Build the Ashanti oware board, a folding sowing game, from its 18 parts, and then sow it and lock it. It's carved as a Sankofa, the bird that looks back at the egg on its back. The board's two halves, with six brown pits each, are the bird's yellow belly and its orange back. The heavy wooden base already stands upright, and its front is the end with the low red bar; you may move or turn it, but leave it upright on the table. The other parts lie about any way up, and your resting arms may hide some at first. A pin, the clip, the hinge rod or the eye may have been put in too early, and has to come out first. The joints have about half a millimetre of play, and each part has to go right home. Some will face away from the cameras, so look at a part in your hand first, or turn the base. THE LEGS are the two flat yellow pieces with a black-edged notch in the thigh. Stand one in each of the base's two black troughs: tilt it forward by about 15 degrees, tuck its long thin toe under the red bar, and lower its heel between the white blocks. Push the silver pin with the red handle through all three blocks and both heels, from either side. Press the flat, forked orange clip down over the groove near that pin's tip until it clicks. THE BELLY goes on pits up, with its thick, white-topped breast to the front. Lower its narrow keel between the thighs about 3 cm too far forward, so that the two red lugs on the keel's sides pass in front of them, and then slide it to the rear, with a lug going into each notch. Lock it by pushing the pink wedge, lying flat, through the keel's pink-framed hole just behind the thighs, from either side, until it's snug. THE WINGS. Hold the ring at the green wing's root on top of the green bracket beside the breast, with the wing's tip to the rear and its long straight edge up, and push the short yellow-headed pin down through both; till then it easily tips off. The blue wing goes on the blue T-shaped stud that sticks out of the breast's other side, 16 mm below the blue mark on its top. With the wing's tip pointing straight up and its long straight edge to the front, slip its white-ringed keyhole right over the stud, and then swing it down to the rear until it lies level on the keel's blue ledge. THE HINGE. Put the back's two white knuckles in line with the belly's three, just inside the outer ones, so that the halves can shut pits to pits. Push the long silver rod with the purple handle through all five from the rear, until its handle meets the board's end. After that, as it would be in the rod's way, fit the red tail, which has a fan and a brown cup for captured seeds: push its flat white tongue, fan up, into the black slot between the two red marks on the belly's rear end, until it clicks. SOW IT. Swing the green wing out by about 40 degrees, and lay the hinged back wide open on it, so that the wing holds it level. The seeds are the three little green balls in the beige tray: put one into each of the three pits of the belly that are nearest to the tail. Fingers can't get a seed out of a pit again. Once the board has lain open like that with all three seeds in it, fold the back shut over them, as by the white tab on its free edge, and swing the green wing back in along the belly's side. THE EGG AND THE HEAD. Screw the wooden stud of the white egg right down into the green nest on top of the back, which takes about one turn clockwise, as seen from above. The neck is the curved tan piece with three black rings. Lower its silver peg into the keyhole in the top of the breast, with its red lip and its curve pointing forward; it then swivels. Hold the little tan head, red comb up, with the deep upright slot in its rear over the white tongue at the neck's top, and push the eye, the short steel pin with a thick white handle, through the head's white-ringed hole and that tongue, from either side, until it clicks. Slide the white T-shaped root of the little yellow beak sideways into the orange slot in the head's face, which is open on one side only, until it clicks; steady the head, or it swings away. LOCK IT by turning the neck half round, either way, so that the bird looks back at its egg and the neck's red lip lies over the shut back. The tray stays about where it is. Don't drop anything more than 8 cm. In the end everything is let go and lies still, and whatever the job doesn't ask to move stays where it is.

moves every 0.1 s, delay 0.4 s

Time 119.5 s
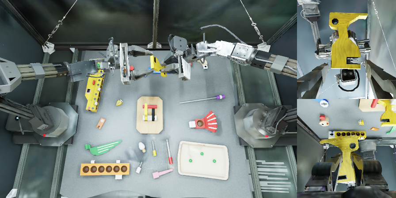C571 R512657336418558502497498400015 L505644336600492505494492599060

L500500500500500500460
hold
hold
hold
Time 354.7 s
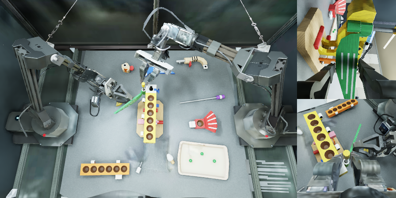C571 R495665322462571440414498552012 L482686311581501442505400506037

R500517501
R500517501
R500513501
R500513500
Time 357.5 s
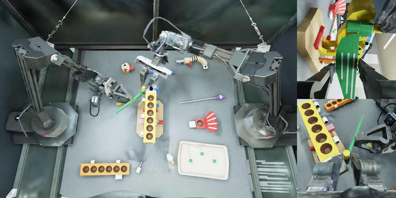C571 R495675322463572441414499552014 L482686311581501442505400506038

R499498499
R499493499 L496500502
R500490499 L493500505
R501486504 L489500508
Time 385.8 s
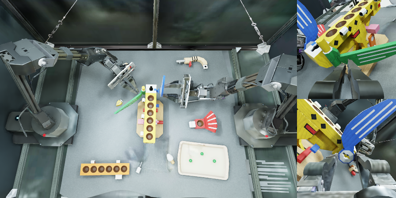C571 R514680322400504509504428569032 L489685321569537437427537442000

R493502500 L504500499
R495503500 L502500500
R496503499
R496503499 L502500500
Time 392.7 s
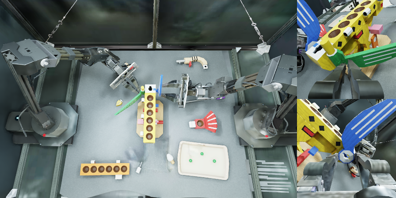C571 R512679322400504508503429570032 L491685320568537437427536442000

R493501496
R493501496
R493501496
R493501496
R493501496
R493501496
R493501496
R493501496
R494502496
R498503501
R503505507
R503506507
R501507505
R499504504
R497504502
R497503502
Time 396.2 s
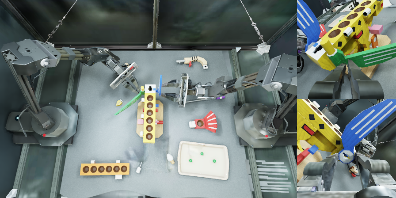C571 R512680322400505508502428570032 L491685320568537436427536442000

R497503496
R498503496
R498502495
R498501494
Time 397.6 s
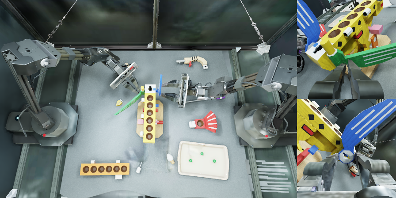C571 R512680322401505509503429570032 L491685320568537436427535442000

R497503493
R498505492
R498505492
R498507492
R497504493
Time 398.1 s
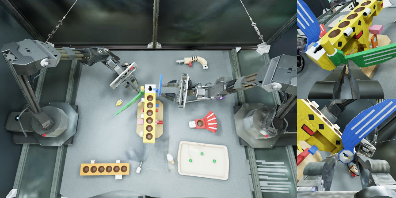C571 R512680322400504509503429570032 L491685320568537436427535442000

R496501494
R496500494
R495498495
R494499496
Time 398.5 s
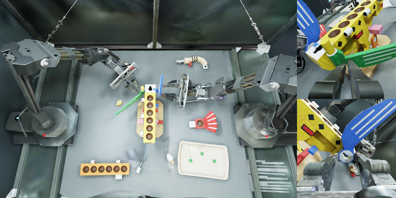C571 R512680322400503509504429570032 L491685320568537436427535442000

R492499496
R493500495
R493499495
R493499495
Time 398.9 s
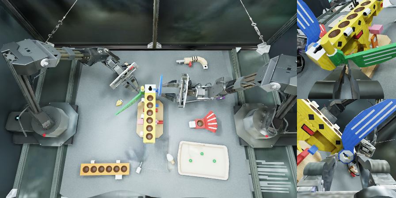C571 R512680322401504509503428570032 L491685320568537436427535442000

R493499495
R493499495
R493499495 L502499499
R493499495
R493499495 L502499499
R494500495 L502499499
R493499495
R493499495 L502499499
R494499495
R493499495 L502499499
R496500496 L502499499
R499500497 L502499499
R500501497
R502501498
R504501500
R505501500
R504501500
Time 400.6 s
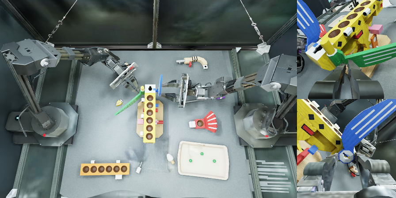C571 R512680322400504509503428570032 L491685320568537436427535442000

R503502500
R502501501
R502502501
R502502500
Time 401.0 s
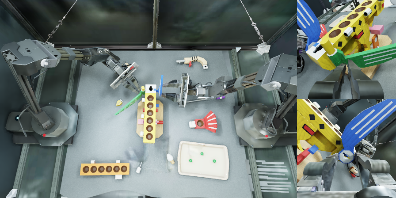C571 R513680322400504507502428569032 L491685320568537437427536442000

R502502501
R501502501
R501501501
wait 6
R500503499
R500504497500501500490
R501506497
R501506495500501500490
R498504493
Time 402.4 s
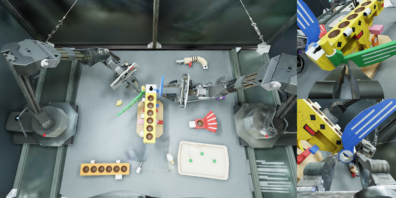C571 R513680322400504507502428569032 L491685320568537437427536442000

R495501493
R495500493
R496499494
R497498495
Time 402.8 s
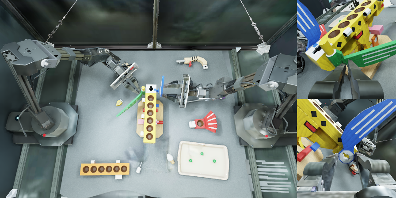C571 R514682322401504510504428569032 L491685320568537437427536442000

R497497496
R497495497
R498493497
R498492497
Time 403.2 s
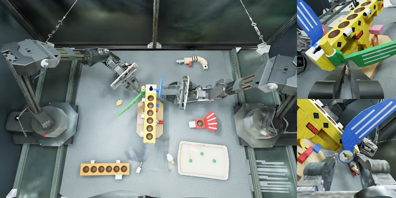C571 R513682321401505510503428569032 L491685320568537437427536442000

R498492497
R498492497
R498492497
R498493497
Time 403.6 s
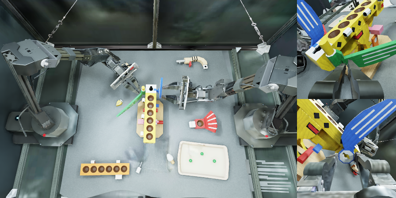C571 R513682321401505510503428569032 L491685320568537437427536442000

R498495497
R498496497
R499498497
R499499498
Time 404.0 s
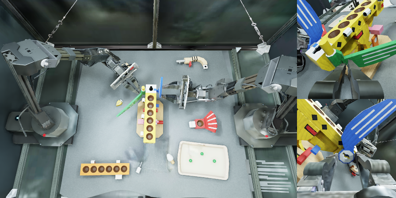C571 R513680321401505510503427569032 L491685320568537437427536442000

R499500499
R499502500
R499503501
R499504502
R499504502
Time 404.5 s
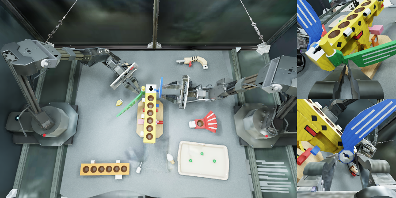C571 R513680321401505510503427569032 L491685320568537437427536442000

R498501503
R498498502
R498496502
R498495502
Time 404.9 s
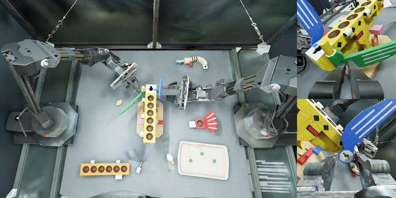C571 R513681320401505509502428569032 L491685320568537437427536442000

R498494502
R498492502
R498492502
R498492502
R499493502
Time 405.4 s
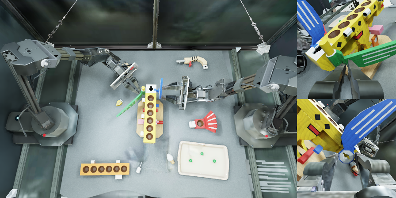C571 R513681320401506509502428569032 L491685320568537437427536442000

R499495502
R499497503
R499498503
R499500503
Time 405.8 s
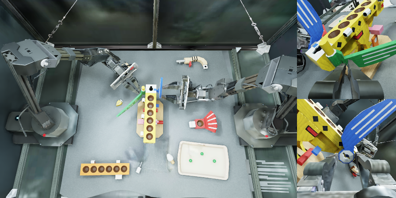C571 R513680320401505509502428569032 L491685320568537437427536442000

R498501503
R498502504
R498502503
R498502504
R498503504
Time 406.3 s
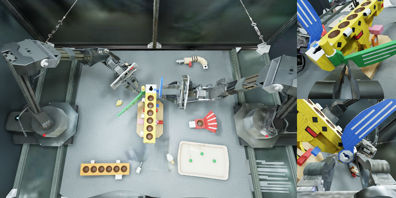C571 R513680321401505509502428569032 L491685320568537437427536442000

R497499502
R497496499
R496494498
R495494497
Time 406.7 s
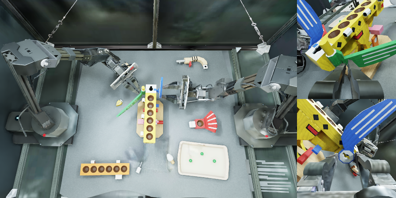C571 R513682321401505509502428569032 L491685320568537437427536442000

R494494497
R493494498
R494495499
R494495498
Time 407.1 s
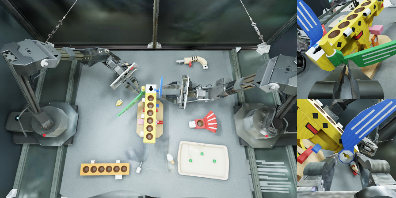C571 R513682321401506509502428570032 L491685320568537437427536442000

R494495498
R494495498
R495495498
R495495498
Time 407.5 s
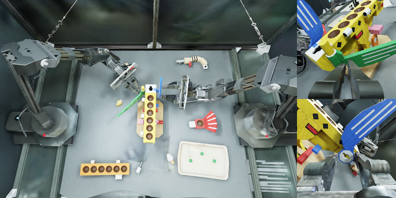C571 R512681321401506510503428569032 L491685320568537436427535442000

R496496498
R496496498
R496496498
R496495498
R496496498
R496495498
R496496498
R496496498
R496496498
R500495503
R504493508
R503492508
R502490507
R499492503
R498494503
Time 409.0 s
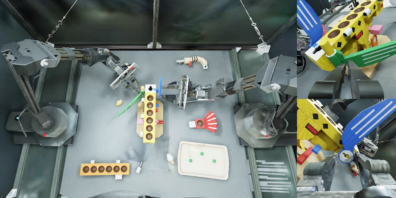C571 R512681321401506508501428569032 L491685320568537437427536442000

R498495501
R497494500
R497496501
R498497501
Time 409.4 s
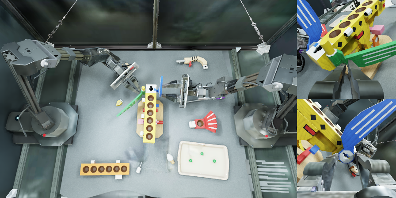C571 R513680322400506508501428569032 L491685320569537437427536441000

R498499501
R498500501
R498501501
R499503501
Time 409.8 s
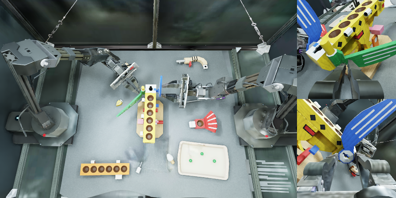C571 R512680322401506509502428569032 L491685320568537437427536442000

R499504501
R499505501
R500505501
R500504501
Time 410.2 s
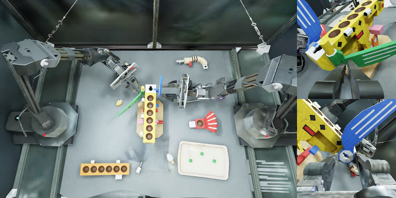C571 R512680322400505509503428569032 L491685320568537437427536442000

R500502501
R500501500
R500499500
R500498499
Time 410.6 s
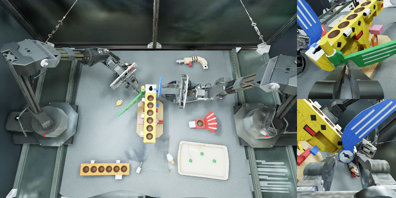C571 R512680321400504509503428569032 L491685320568537437427536442000

R500498499
R501496498
R501495498
R501494498
R501496499
R501498499
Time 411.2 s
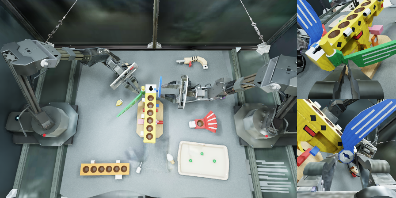C571 R512680321401505509503428569032 L491685320568537437427536442000

R501500498
R502501499
R502502499
R502504499
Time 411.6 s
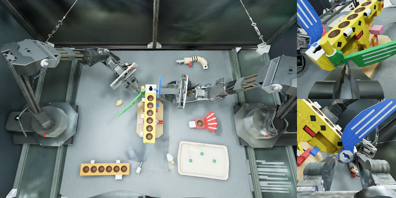C571 R511680321401505509502428569032 L491685320568537437427536442000

R502504499
R502506499
R501506499
R502505498
R502503498
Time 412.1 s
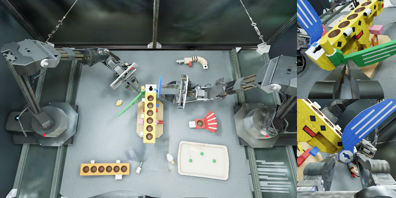C571 R512680321401504509503428569032 L491685320568537437427536442000

R502503497
R501501497
R502500496
R501499495
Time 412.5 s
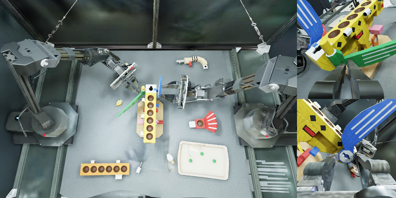C571 R511680321401504510504428569032 L491685320568537437427536442000

R502497495
R502497495
R502496494
R502497496
R501498497
R500500499
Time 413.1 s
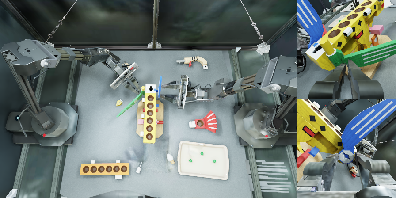C571 R511680321401505510504428569032 L491685320568537437427536442000

R499501500
R498501500
R497501500
R498500500
hold
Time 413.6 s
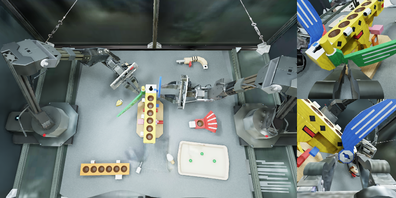C571 R511680321401505510503428569032 L491685320568537437427536442000

hold
hold
hold
hold
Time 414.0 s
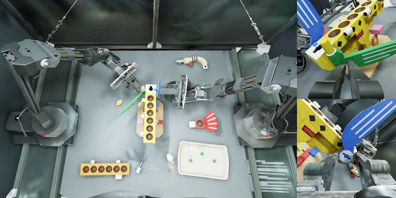C571 R511680321401505510503428569032 L491685320568537437427536442000

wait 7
R499500496500499500490
R498500494501498500490
R498499492
R496499492500498501490
R495499493
R494499493
R495499493
R496499493
R497499493
R497500492
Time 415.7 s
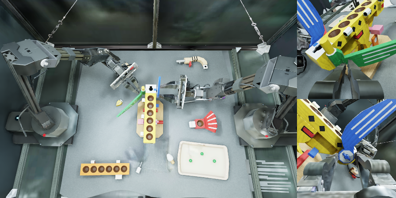C571 R510680321400504509504428569032 L491685320568537437427536442000

R497499493
R498500492
R498499493
R498499494
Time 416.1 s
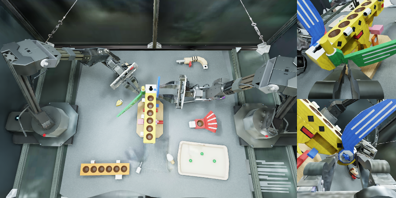C571 R510680321400504509504428569032 L491685320568537437427536442000

R498499494
R499499494
R498499495
R499500495
R499499496
R499499496
R499499496
R499499496
R499499496
R499499496
R499499497
R499499496
R499499496
R499500498
R500501500501500499490
R500502503
R501503505
R501502505504501499490
R501502504507501499490
R501502505511501499490
R501502505512501499490
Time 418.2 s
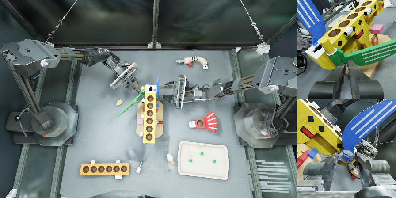C571 R509680321400504509503428569032 L491685320568537437427536442000

R500501504512501499490
R501502505512502500490
R501502505513502500490
R501501505514502500490
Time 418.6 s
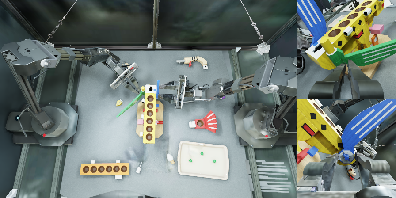C571 R509680321400504509503421561032 L491685320568537437427536442000

R501501505515502499490
R501502504517501499490
R501501505520501500490
R501500505521501500490
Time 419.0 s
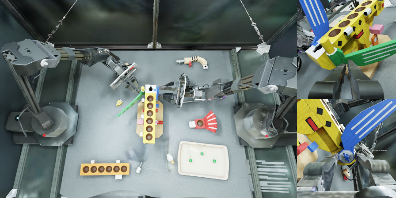C571 R509680321400503510502412548032 L491685320568537437427536442000

R501501505522502500490
R501500505522502500490
R501500505522502500490
R501499505522502500490
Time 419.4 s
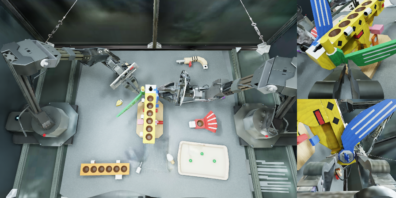C571 R509680321401502510501404527032 L491685320568537437427536442000

R501500505522502500490
R501500505523502500490
R501499505522501500490
R501499505522501500490
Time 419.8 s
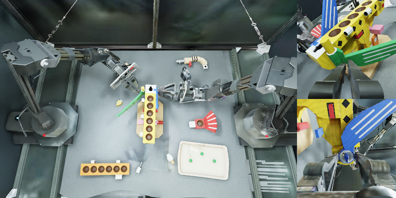C571 R509680321401500510500400499032 L491685320568537437427536442000

R501499505522501500490
R501499505521501500490
R501499506519501500490
R501498505518501501490
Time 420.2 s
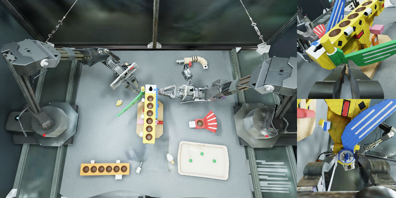C571 R509680320401499511498404472032 L491685320568537437427536442000

R501498505516501501490
R500498505515501501490
R500498505514501501490
R500498505513501501490
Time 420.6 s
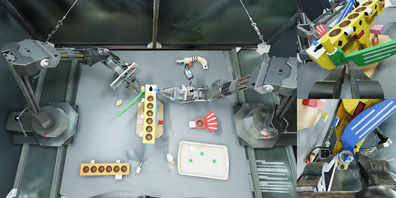C571 R509680320401497510497413450032 L491685320568537437427536442000

R501498505511501501490
R501498506509501501490
R501498506507501501490
R500498505505500501490
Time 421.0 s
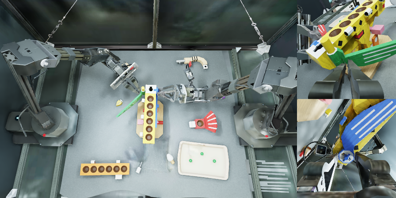C571 R509681320401496510497423436032 L491685320568537437427536442000

R501498505503501501490
R501497506
R500497505
R500498505
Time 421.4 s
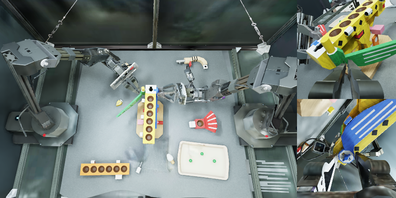C571 R509681320401496509496429430032 L491685320568537437427536442000

R500498506
R501498506
R500498505
R500497505
R501498505
R501497506
R500498505
R501497505
R500497505
R501498505
R501499503501500500490
R500499500
R500500501500500500514
R500499501500500501512
R500499501500500500510
R502500506
R502501506
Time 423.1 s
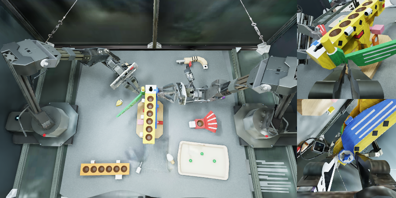C571 R509680320400495508497429430038 L491685320568537437427536442000

R502501506
R505502505 L497500500
R509503505 L492500501
R514503504 L490499501
R518504504 L488500501
R519503505 L489501500
R515502507 L491502500
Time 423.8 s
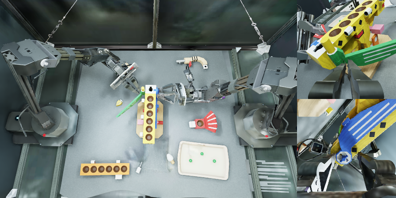C571 R509680319400495507498429429044 L491685320568537437427536442000

R514501509500503500500 L493502499
R515501511500504500500 L494502499
R516501511500504499500 L495502499
R516500512500504500500 L495502499
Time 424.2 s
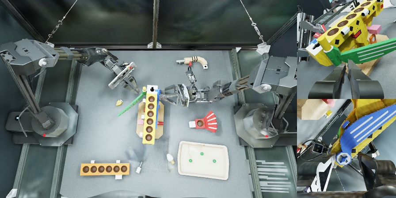C571 R512681317400495506499429430044 L489685321569536437427536441000

R516501513500505500500 L495502499
R514503516500506499500 L496501499
R512504519500507498500 L498500500
R510504520500507498500
